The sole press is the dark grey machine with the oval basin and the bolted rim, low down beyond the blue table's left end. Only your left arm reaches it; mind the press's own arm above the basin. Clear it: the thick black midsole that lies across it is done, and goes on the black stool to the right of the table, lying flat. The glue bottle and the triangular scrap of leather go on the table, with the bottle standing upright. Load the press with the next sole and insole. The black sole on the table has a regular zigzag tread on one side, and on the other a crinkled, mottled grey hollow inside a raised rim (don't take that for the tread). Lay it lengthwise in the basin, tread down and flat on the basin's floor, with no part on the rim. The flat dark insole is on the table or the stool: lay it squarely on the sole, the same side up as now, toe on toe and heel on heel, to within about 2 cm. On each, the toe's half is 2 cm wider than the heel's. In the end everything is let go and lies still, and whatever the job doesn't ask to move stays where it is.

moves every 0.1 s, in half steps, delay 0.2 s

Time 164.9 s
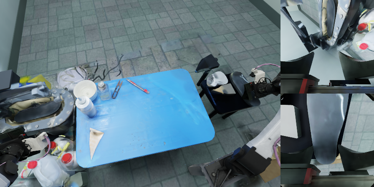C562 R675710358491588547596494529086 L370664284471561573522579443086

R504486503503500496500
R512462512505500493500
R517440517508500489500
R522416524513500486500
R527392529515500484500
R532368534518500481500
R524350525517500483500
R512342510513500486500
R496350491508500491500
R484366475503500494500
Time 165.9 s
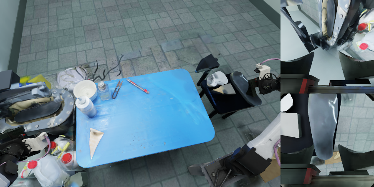C562 R678696361496585552595487529086 L370664284471561573522579443086

R467386455498500502500
R457396445493502505500
R452398440493502507500
R452396440493502505500
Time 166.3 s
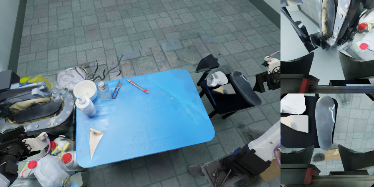C562 R674683357494586550595490530086 L370664284471561573522579443086

R469418460
R485440479
R492462486
R490472486
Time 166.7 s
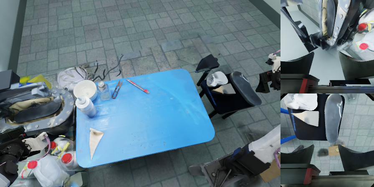C562 R668673350490588546595495530086 L370664284471561573522579443086

R492470486
R497468491
R497470493
R497470493
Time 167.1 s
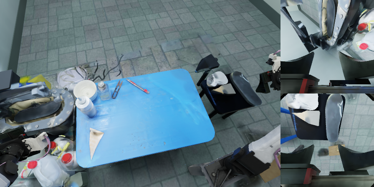C562 R667673349490588546595495530086 L370664284471561573522579443086

R497470493
R499470494
R499470494
R499470494
R499470494
R499470494
R501474496
R501486496
R499500496
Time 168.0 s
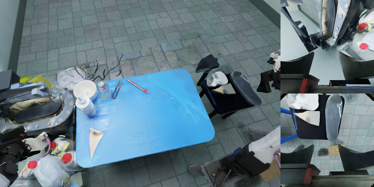C562 R667670349491588546595494530086 L370664284471561573522579443086

R499506496
R498504498
hold
hold
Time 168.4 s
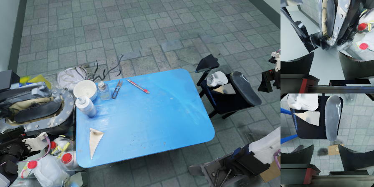C562 R667669348492588547595493530086 L370664284471561573522579443086

hold
hold
hold
hold
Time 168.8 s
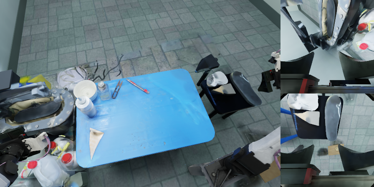C562 R667669348492588547595493530086 L370664284471561573522579443086

hold
hold
hold
hold
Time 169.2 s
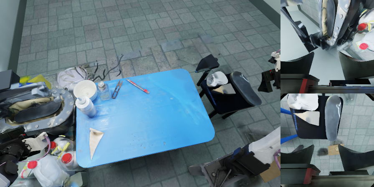C562 R667669348492588547595493530086 L370664284471561573522579443086

hold
hold
hold
hold
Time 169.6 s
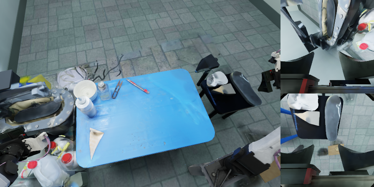C562 R667669348492588547595493530086 L370664284471561573522579443086

done
